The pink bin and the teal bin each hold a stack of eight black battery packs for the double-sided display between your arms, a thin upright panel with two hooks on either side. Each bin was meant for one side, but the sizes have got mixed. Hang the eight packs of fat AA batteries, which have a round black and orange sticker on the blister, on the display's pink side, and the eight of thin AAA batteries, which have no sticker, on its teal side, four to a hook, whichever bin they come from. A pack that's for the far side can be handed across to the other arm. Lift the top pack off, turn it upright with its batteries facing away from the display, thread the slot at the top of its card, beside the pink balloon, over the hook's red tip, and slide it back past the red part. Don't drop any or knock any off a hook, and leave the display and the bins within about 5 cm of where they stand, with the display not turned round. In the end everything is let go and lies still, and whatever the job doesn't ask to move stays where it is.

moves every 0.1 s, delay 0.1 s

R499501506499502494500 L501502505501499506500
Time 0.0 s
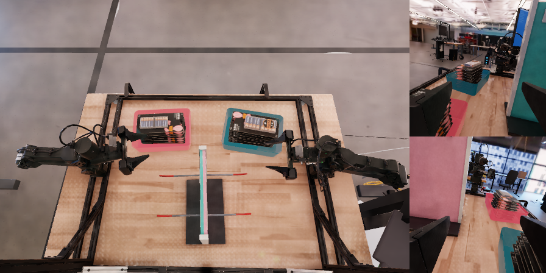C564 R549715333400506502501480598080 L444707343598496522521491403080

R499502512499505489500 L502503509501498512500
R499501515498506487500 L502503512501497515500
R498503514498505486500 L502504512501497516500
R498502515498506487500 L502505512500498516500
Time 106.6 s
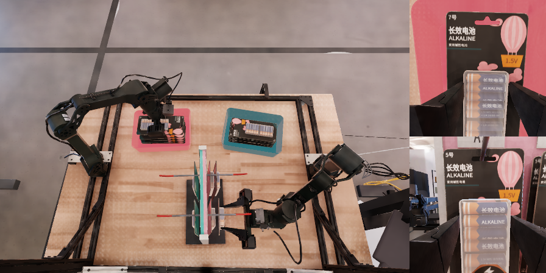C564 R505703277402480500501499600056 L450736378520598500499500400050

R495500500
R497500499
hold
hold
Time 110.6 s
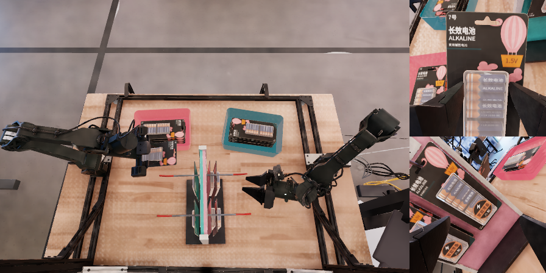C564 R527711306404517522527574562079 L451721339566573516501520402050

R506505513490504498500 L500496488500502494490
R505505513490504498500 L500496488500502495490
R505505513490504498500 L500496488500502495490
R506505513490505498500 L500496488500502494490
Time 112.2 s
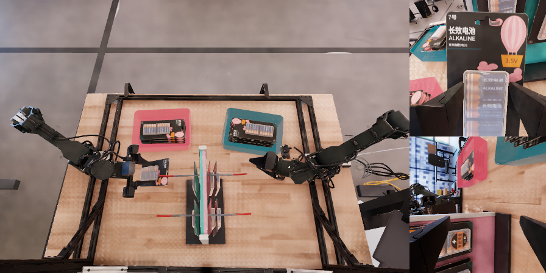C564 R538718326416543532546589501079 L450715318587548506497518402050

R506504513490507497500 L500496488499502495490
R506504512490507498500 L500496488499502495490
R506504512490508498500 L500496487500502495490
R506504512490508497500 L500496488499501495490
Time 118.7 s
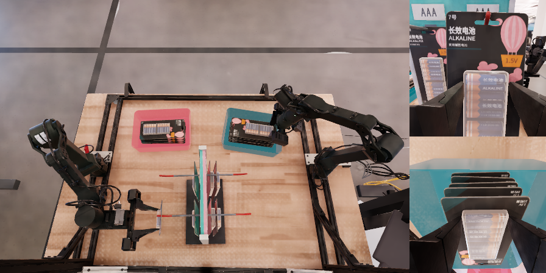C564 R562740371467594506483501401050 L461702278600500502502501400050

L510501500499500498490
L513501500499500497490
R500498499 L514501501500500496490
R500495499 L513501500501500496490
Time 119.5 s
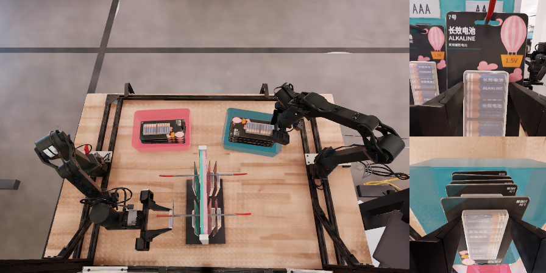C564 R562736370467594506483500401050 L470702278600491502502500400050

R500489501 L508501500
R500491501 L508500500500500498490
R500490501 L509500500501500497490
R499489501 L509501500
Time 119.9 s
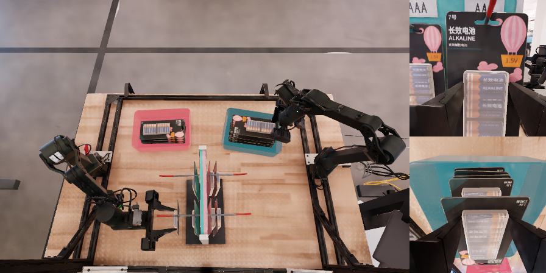C564 R562733370467594506483500401050 L474703278599488502502500400050

R499489501 L508500500500500498490
R499490501 L508500500500500498490
R499490501 L507500501500500497490
R499492501 L506500500
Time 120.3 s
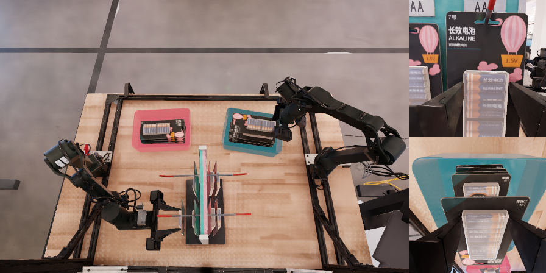C564 R562729370467594506484500401050 L478703278599484502502500400050

R499492501 L505500500
R500493501 L505501500500500499490
R500493501 L505500501
R500494501 L505500500500500498490
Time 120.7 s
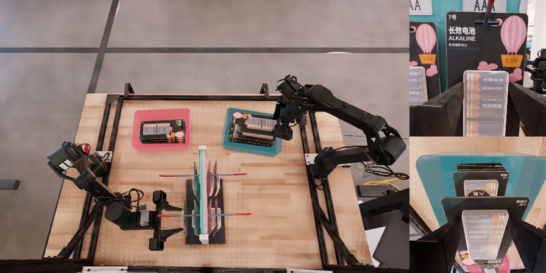C564 R562726370467594506484500401050 L480703278598482502502500400050

R499494501 L505500500
R499494501 L504500500
R499493501 L504500501500500499490
R499493501 L505501501
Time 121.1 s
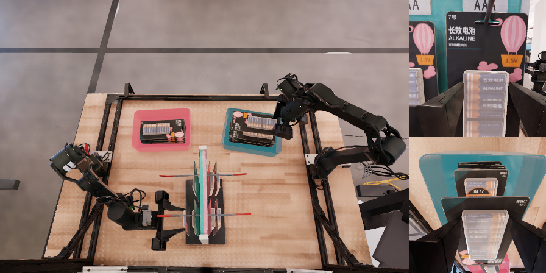C564 R562725371467594506483500401050 L481703278598481502502500400050

R500493501 L505500500
R500494501 L504500500
R500494501 L504500500500500499490
R499493501 L505500500
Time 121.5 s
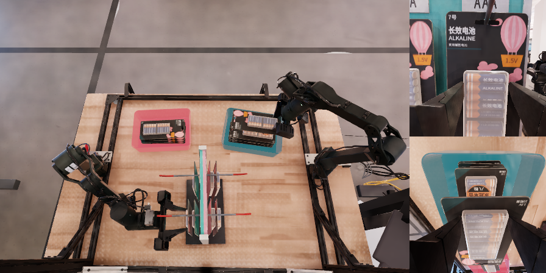C564 R562723371467594506483500401050 L483703278598480502502500400050

R499495500 L503500500
R500498500
hold
hold
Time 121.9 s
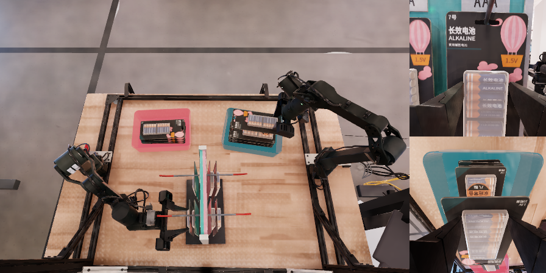C564 R562721371467594506484500401050 L484703278598479502502500400050

R499498501
R499498501
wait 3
R498498501503499500490 L500500500500500500530
R496496502506499500490 L500501500501500500530
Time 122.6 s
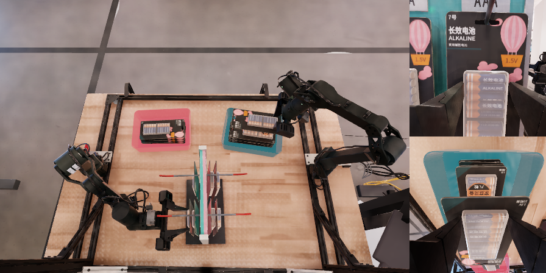C564 R562721371467594506483500401050 L484703278598479502502500400050

R495495503508498500490 L500500500500500500526
R495496503508498500490 L500500501500500500507
R495496503508499499490 L494500499
R494495503508499499490 L488501500
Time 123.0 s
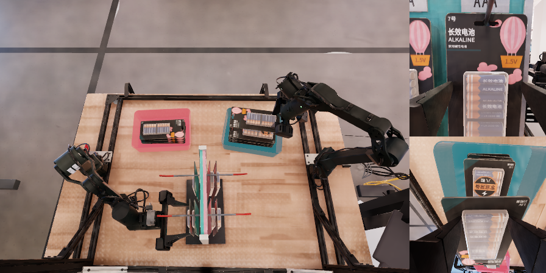C564 R560719372467593514486510402050 L484703278598479502502500400079

R495496503507499500490 L488500500500500501500
R495496503507499500490 L489499500
R495497503507498500490 L488499500
R494497503507498500490 L491500506497502501500
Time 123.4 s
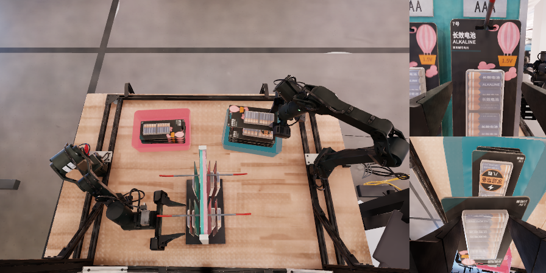C564 R558718373467592523488520403050 L480703278598480502502500400079

R495498504507499500490 L494499511494504501500
R494497503507499499490 L496499514493504501500
R494496503507499499490 L497499513494503501500
R494497503506499500490 L499499514494503500500
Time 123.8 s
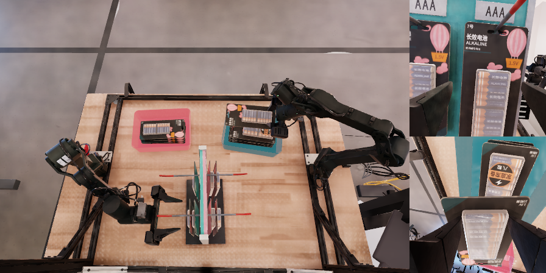C564 R555716374467589532491531405050 L477703282598481499498493400079

R494497503506499500490 L500499514494503500500
R494497503507499500490 L500499514494502500500
R494497503507499500490 L500499514494502500500
R494498503506499500490 L500499514494502500500
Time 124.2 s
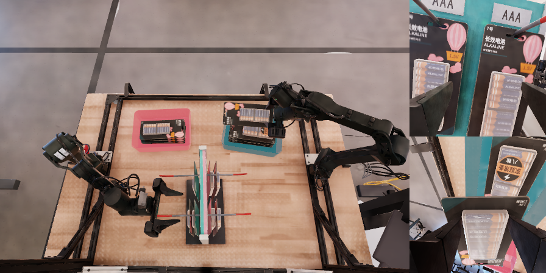C564 R553715376467586540492539408050 L477702288598482498495485401079

R494498503506499500490 L500500514494502500500
R494497503507499499490 L501500515494502499500
R495497504507500499490 L501500515495501499500
R494498504506500499490 L501498514494501499500
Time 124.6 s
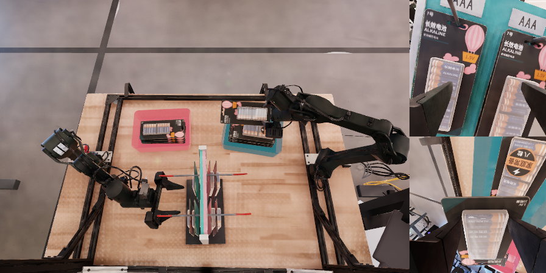C564 R550714377466582547493547412050 L477702294598481497492476403079

R494498504506499500490 L501499514494501500500
R494498503506499500490 L501499514494501500500
R494498503506500500490 L501500514495501500500
R494497503506500499490 L501499515495500500500
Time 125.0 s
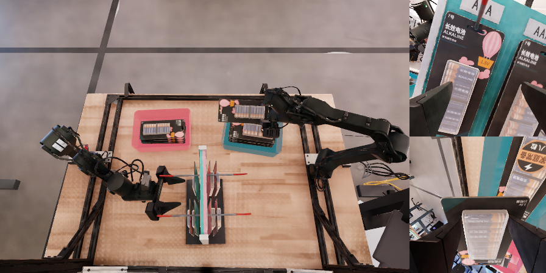C564 R548713378466578553494555417050 L478702299598481497491468406079

R494498503506499499490 L500499514494500500500
R494498504507499500490 L501499514494500499500
R494498503507500500490 L501499514494500499500
R494497503506500500490 L501499515494499500500
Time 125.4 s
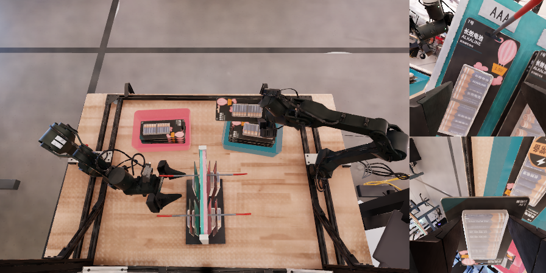C564 R545712379466573560495562422050 L478701305598480499491461408079

R494497503506500499490 L501500515494498500500
R494498504506500499490 L501499514495498499500
R494497504506500499490 L500498514495498499500
R494498503506500500490 L500499515494498499500
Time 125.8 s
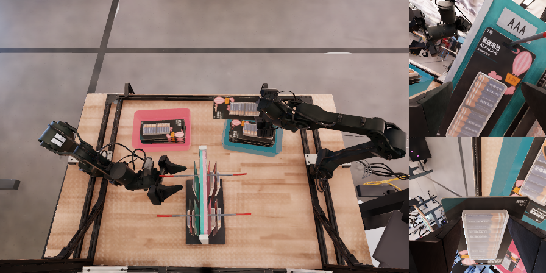C564 R543710381467568565496568427050 L479701311598480503493454411079

R494498503506500500490 L501500515494498500500
R494498503506500499490 L501499514494498499500
R494497503506500499490 L501499515494497499500
R494497503506501499490 L501499516494497499500
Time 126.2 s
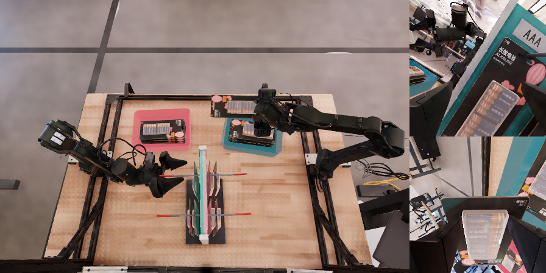C564 R540709382467563571497574433050 L479701317598479508496447416079

R494497504506501500490 L501499515494497499500
R494498503506501500490 L500500515494496499500
R494498503506500499490 L501499515493496499500
R494498503506500499490 L501499515493496499500
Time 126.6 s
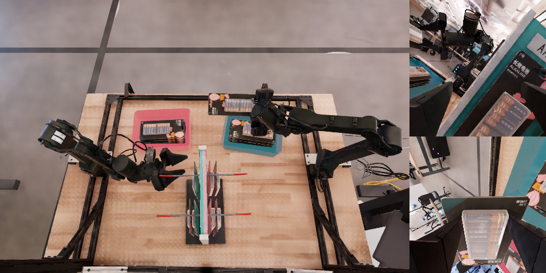C564 R538708383468557576497579439050 L480700323597479514499440420079

R494498503506501499490 L502499515494495499500
R494498503506501499490 L502498515494494499500
R494497503506501499490 L502498514494494499500
R494498503506501500490 L502499515493494500500
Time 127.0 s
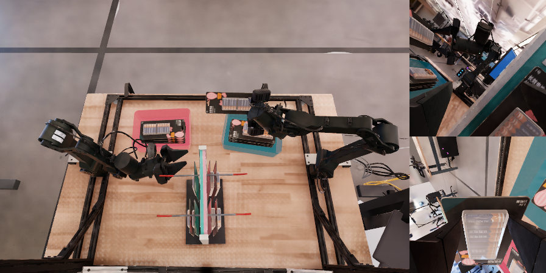C564 R535707384469550581497584446050 L481700329595480523504433426079

R494498503506501500490 L502498515493493499500
R494498503505501499490 L502499515493493499500
R494498503505501499490 L502499516494493499500
R494497503506501499490 L503499515494493499500
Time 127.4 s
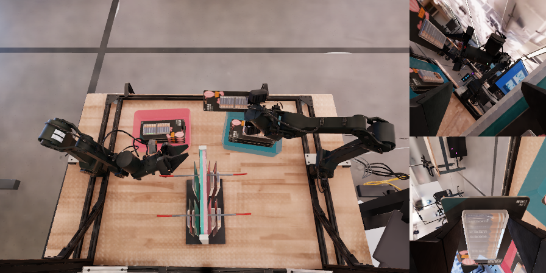C564 R533706386470544584498588453050 L481700335592482533510426433079

R494497503506501499490 L503499514493493499500
R494498503505502499490 L502498515493493499500
R494497503505502499490 L503499516494493499500
R494497503505502500490 L503499515494492499500
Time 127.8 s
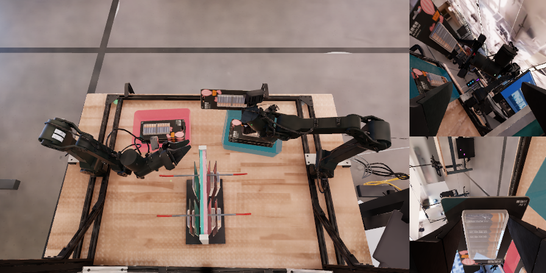C564 R531706387472539588498591459050 L483700340589485542515421441079

R494497503505501500490 L502499515494492498500
R494497503505501499490 L502499515494492498500
R494498503506502499490 L503498515494492498500
R494498503505502499490 L503498515494492498500
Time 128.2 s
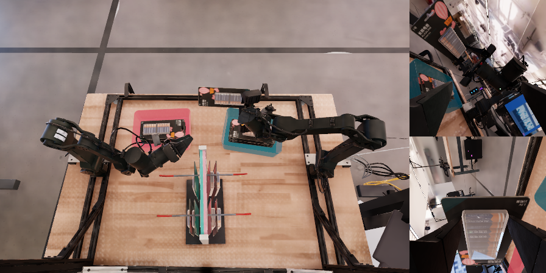C564 R528704388474532591498594466050 L484699347583487554519415450079

R494498502505502499490 L502499516494492498500
R494497502505502499490 L502499515494492498500
R494497503505502499490 L503499514494491498500
R494497503505502499490 L503499515494491498500
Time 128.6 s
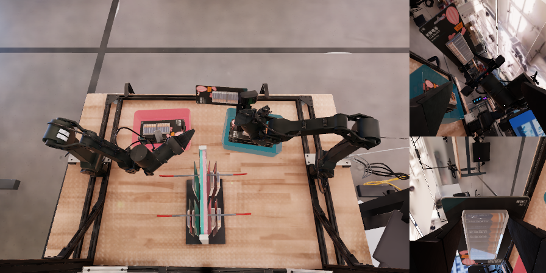C564 R526703389477526594499596473050 L485699353576490564522411460079

R494497503504502500490 L502500515495491498500
R494498503504502499490 L502500515495491497500
R494497503505503499490 L502499515495491497500
R494497503505503499490 L502499515495491497500
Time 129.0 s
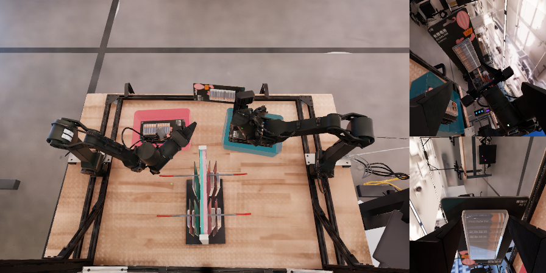C564 R523702390479520596499598479050 L486698359567493574524408469079

R494497502504502500490 L503499515495491497500
R494498502504502500490 L503499515495491497500
R494498503504503499490 L502499515496491497500
R494497503504503499490 L502500515496491497500
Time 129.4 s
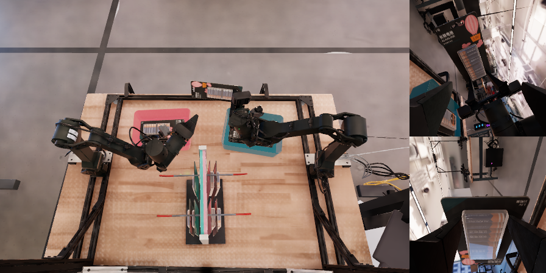C564 R521701391482515597499599484050 L487698364559495581524405477079

R494497503504503499490 L502499515496491497500
R494497502503503500490 L502499514496491497500
R494498502503503500490 L502499515496491497500
R494498503503503499490 L502499515497491496500
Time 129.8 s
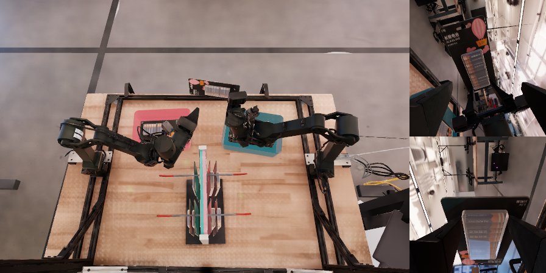C564 R518700393486510599500600490050 L488698371546498589521403487079

R494497503503503499490 L502500515497491496500
R494497502503503500490 L502499514497491496500
R494498502503502500490 L502499514497491496500
R495498502503502499490 L502499513498491497500
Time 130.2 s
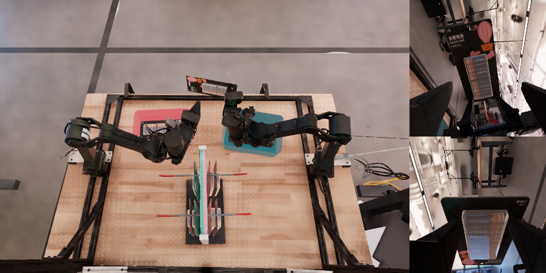C564 R516699394490506599500600494050 L489698377535500594518402494079

R497498502 L501499509499494498500
R498499501501502500490 L501499508499495498500
R497499501 L502499509499495497500
R497499501501502500490 L502499510499494497500
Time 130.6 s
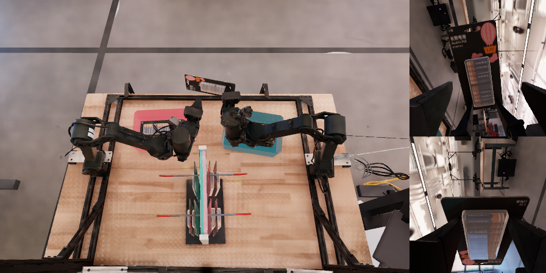C564 R514698394492503600501600497050 L490697381527501596515401497079

R497499501 L501500508499495497500
R498499501501501500490 L501499508499495498500
R498500501 L501499507499495498500
R499500501501501500490 L501499506499496498500
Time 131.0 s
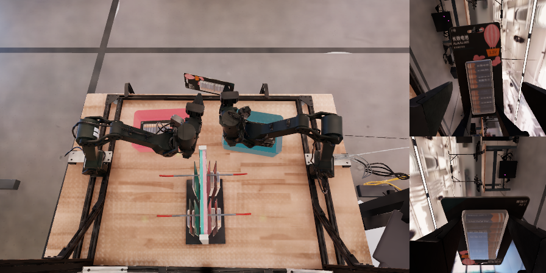C564 R513698395494502600501600498050 L490697384520502598512401499079

L500500505500497498500
L501500505500497499500
R499500500 L501499505500497499500
L501499504500497499500
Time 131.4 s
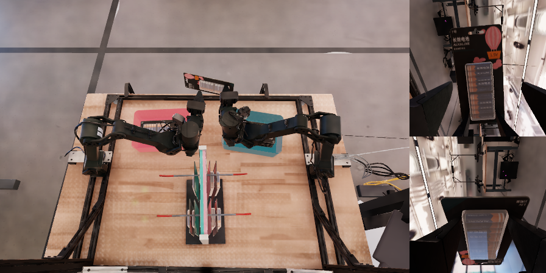C564 R513698395494501600501600499050 L491697386516502599510400500079

L500500504500497499500
L500500504500497499500
L501500505499497498500
L501499505499497498500
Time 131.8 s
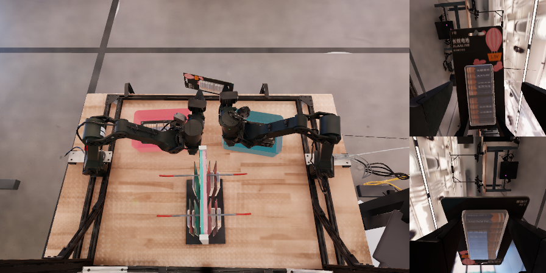C564 R513698395494501600501600499050 L491697388511502599508400501079

L501499505500497498500
L501500505500497499500
L501499505500497499500
L500500503
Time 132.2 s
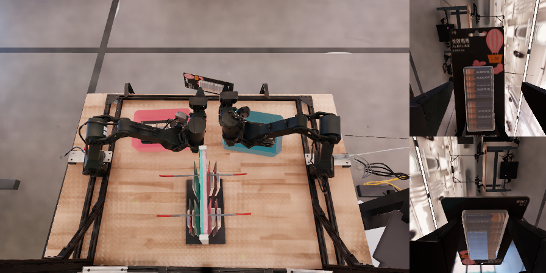C564 R513698395495501600501600499050 L491697390507502600506400502079

hold
hold
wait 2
L502501504500500499500
L503502509500501498500
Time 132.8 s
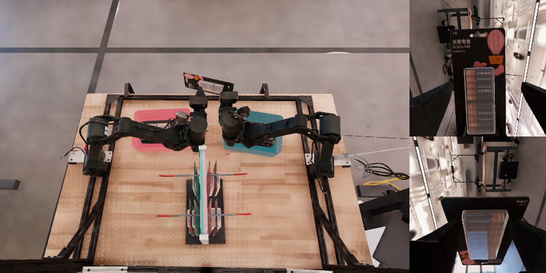C564 R513698395495501600501600499050 L491697391506502600505400502079

L503501509
L503501508
L504501507500501499500
L503501508
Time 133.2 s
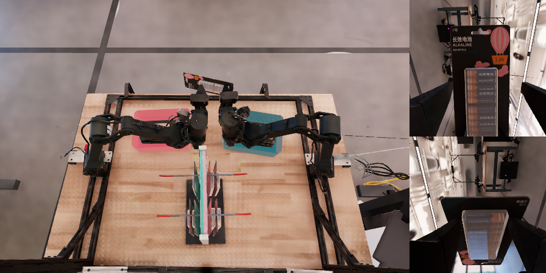C564 R513698395495501600501600499050 L493698394507502600504400502079

L502500506
L502500505500500498500
L502500505
L502501506
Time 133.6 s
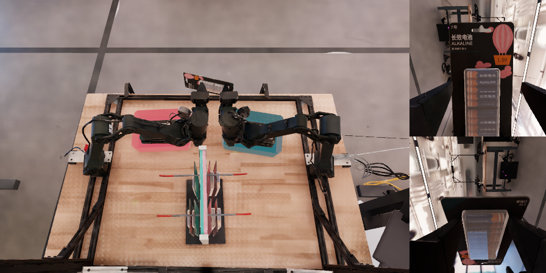C564 R513698395495501600501600499050 L493698396507502600503400502079

L501500506
L501500505500501499500
L501500503
L501500503
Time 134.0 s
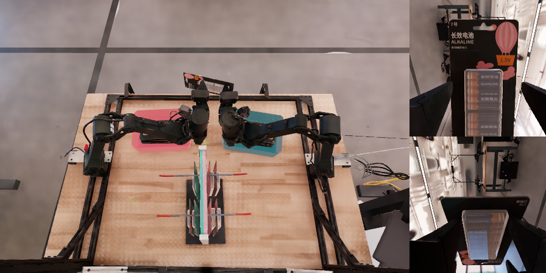C564 R513698395495501600501600499050 L494699398508502600501400502079

L501500504
L500499505
L500499505
L500500504
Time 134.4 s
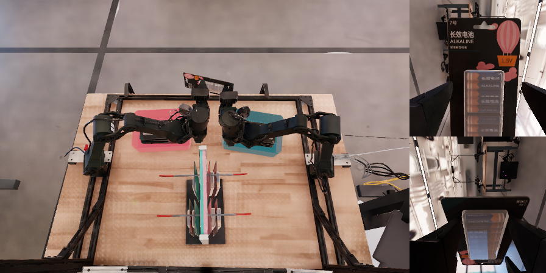C564 R513698395495501600501600499050 L494699400508502600501400502079

L501500505
L501500505
L501499505
L500499503
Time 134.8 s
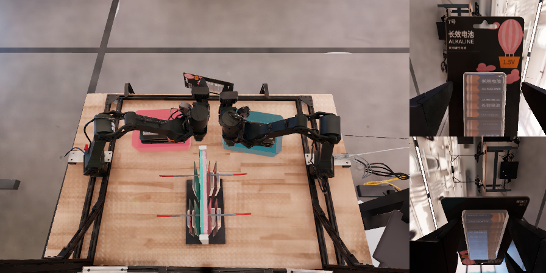C564 R513698395495501600501600499050 L494699402508502600501400502079

L500499502
L500500501500500500460
L500500501500500500460
L500500501500500500460
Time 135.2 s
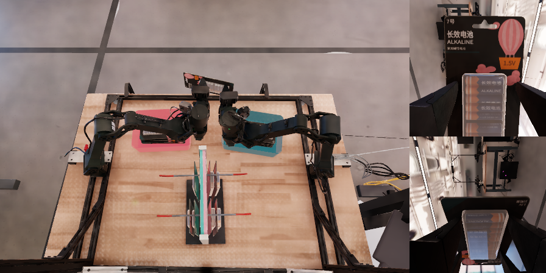C564 R513698395495501600501600499050 L494699402508502600501400502058

L501499500500500500460
L500499500500500500460
L500499500500500500460
hold
